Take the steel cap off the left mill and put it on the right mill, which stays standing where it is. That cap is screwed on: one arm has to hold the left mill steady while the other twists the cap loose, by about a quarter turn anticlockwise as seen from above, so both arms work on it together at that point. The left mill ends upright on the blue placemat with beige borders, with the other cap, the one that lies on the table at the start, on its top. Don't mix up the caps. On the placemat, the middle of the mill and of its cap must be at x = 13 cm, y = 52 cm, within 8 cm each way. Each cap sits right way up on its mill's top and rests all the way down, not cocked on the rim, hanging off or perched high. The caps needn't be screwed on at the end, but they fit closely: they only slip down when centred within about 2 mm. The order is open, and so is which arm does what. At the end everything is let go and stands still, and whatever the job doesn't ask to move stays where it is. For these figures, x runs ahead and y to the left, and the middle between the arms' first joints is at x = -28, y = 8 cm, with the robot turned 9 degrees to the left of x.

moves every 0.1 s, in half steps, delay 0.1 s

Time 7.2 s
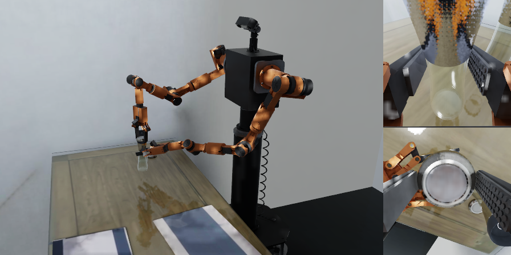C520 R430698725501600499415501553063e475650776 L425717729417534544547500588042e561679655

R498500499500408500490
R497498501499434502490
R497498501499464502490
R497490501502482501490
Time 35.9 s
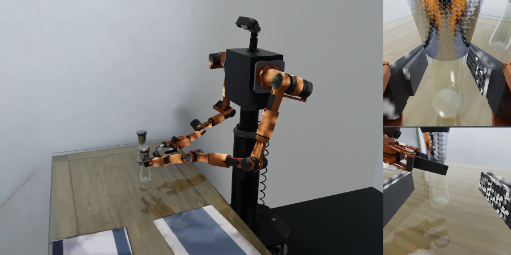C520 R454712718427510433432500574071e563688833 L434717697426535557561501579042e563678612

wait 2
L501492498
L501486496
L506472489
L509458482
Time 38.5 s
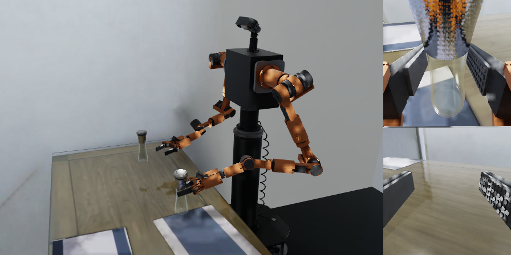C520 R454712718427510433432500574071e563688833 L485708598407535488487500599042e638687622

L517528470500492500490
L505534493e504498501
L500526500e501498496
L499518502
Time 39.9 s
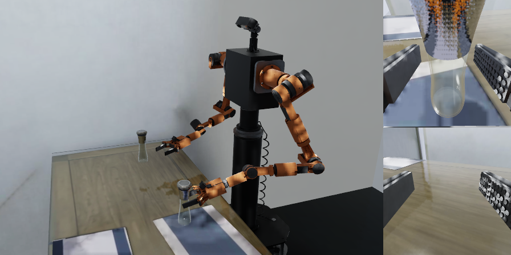C520 R454712718427510433432500574071e563688833 L487716594408535484483500599066e640686625

L508500501
L516500504
L538502507
L556502509
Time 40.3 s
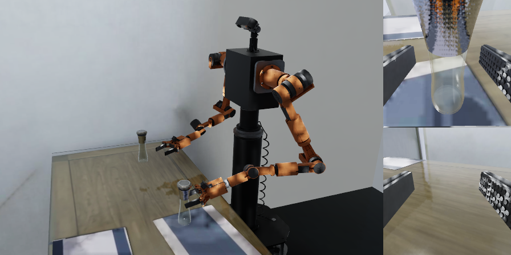C520 R454712718427510433432500574071e563688833 L491716595407534484483500599071e644685626

L562502511e561474509
L562502511e559472508
L544504507
L524502504
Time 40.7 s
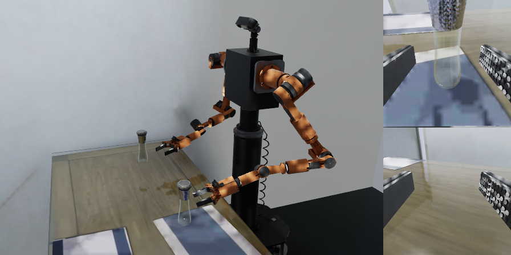C520 R454712718427510433432500574071e563688833 L502716597408535484483500599071e654681628

L512500502
hold
hold
hold
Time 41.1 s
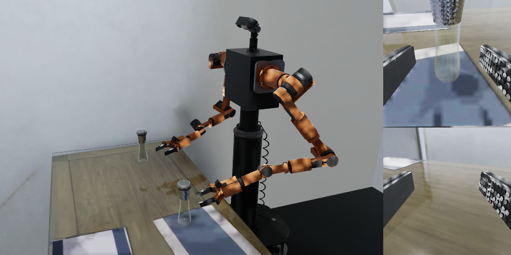C520 R454712718427510433432500574071e563688833 L504716597408535484483500599071e656679629

hold
hold
hold
hold
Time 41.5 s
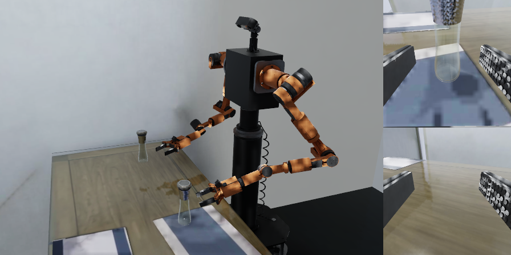C520 R454712718427510433432500574071e563688833 L504716597408535484483500599071e656679629

hold
hold
hold
hold
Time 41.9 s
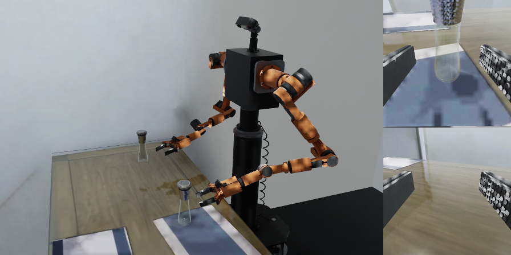C520 R454712718427510433432500574071e563688833 L504716597408535484483500599071e656679629

hold
hold
hold
hold
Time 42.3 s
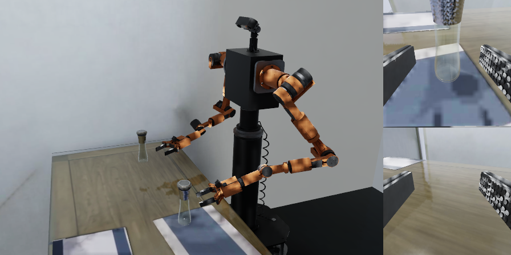C520 R454712718427510433432500574071e563688833 L504716597408535484483500599071e656679629

done
